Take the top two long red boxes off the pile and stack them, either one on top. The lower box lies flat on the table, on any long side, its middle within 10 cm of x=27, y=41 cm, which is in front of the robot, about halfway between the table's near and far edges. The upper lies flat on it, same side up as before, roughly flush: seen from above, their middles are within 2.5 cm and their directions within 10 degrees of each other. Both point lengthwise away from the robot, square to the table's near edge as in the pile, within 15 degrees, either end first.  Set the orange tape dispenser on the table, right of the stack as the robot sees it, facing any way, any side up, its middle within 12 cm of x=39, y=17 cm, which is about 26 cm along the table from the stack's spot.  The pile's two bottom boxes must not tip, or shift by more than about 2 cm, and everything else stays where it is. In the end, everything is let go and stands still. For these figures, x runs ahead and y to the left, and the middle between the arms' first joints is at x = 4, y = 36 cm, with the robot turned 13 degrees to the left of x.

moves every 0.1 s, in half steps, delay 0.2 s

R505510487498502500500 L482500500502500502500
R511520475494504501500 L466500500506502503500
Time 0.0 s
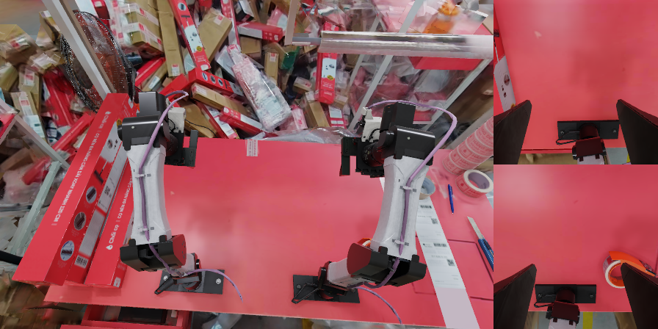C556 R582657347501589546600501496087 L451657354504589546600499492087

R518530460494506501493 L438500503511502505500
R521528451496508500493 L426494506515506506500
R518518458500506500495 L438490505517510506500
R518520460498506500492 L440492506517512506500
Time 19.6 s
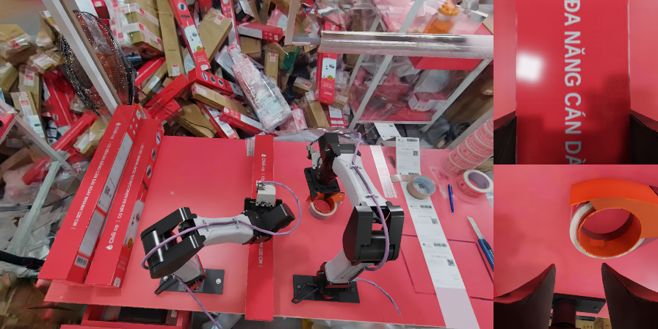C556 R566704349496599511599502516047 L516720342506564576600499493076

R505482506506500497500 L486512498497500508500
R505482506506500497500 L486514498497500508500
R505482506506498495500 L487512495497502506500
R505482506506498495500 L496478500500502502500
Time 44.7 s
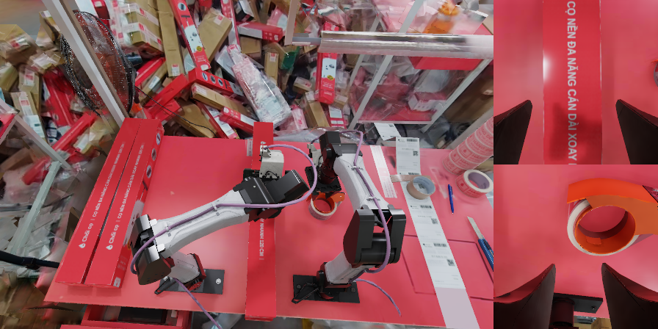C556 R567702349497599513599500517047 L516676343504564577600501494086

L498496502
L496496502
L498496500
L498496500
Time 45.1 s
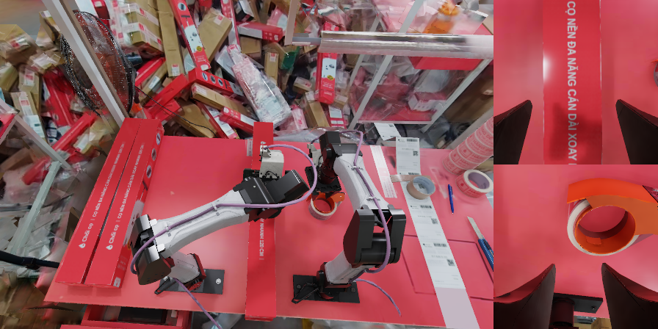C556 R567702349497599513599500517047 L516676343504564577600501494086

L498496500
L498496502
L498494502
done
